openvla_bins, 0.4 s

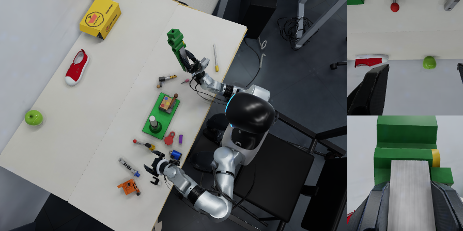R 46 -278 1057, -64 -71 -28, 61 -70 38, 32. L -101 182 978, -63 -18 75, -48 86 -19, 58. Camera 1159, 0 -24 -97

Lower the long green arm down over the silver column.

125 144 109 172 107 99 0 128 128 128 128 128 128 187
